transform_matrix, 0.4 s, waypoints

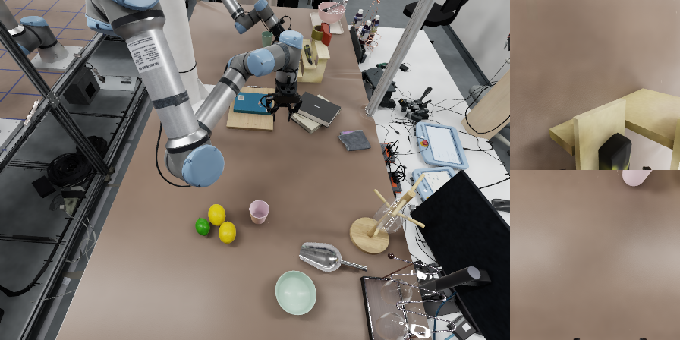R 474 -360 248, 1 -14 -99, -100 -6 0, 55. L 547 451 77, 65 -25 -72, 75 3 67, 70. Camera 388 -1142 997, -1 57 -82, 100 6 3
right matrix: 0.057 -0.998 0.011 0.474 -0.989 -0.058 -0.135 -0.360 0.136 -0.003 -0.991 0.248; gripper: 0.055
left matrix: 0.144 0.746 0.650 0.547 0.968 0.031 -0.250 0.451 -0.207 0.665 -0.718 0.077; gripper: 0.070

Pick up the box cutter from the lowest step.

right matrix: 0.055 -0.998 0.010 0.474 -0.989 -0.056 -0.135 -0.360 0.136 -0.003 -0.991 0.248
left matrix: 0.124 0.753 0.646 0.579 0.975 0.029 -0.221 0.436 -0.185 0.657 -0.731 0.044
